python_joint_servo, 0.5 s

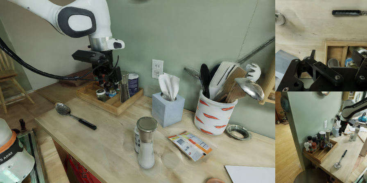R joints 0 -21 -6 -145 -2 126 -22, 422 -47 193, 1 0 -100, -27 96 0, 88. Camera 178 -556 478, 55 67 -50, 77 -64 -2
arm.servo_j([-0.001, -0.367, -0.110, -2.526, -0.031, 2.204, -0.380])
arm.gripper.move(0.088)

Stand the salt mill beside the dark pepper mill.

arm.servo_j([-0.063, -0.387, -0.201, -2.465, -0.070, 2.109, -0.511])
